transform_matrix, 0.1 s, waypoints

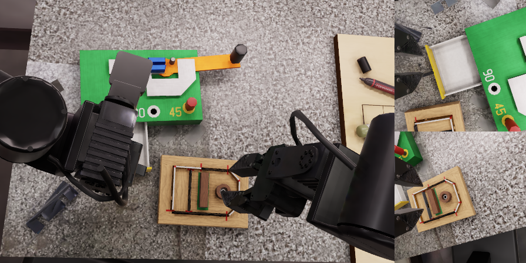R 296 -97 128, 1 26 -97, -100 8 1, 34. L 255 95 86, 1 0 -100, 6 -100 0, 25. Camera 142 55 866, 28 -9 -96, 30 -94 18
right matrix: -0.079 -0.997 0.014 0.296 -0.962 0.080 0.261 -0.097 -0.261 0.008 -0.965 0.128; gripper: 0.034
left matrix: 0.998 0.065 0.010 0.255 0.065 -0.998 0.004 0.095 0.010 -0.004 -1.000 0.086; gripper: 0.025

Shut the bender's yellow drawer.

right matrix: -0.086 -0.996 0.019 0.297 -0.963 0.088 0.255 -0.098 -0.256 0.003 -0.967 0.129; gripper: 0.035
left matrix: 0.973 0.230 -0.001 0.253 0.230 -0.973 0.004 0.084 -0.001 -0.004 -1.000 0.080; gripper: 0.024
